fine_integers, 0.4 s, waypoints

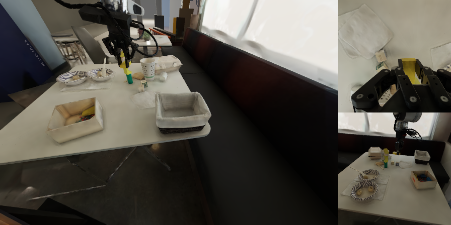R 609 -165 148, -3 12 -99, -15 98 12, 29. Camera 190 -488 329, 70 18 -69, 27 -96 3
60856,-16549,14819,2432,-31103,-1921,2879

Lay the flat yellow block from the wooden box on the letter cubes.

61365,-17175,13840,2648,-31082,-1909,2
